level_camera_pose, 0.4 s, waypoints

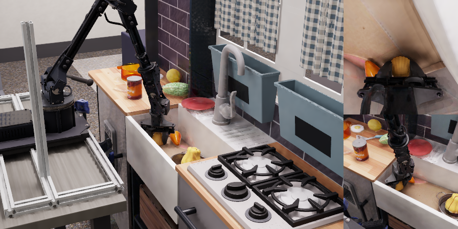R -38 636 1268, 3 98 22, -98 -1 17, 32. Camera 697, 0 41 91, 100 0 0
R490659567503598522402499517032

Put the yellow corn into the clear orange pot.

R489650565503597524402498522000
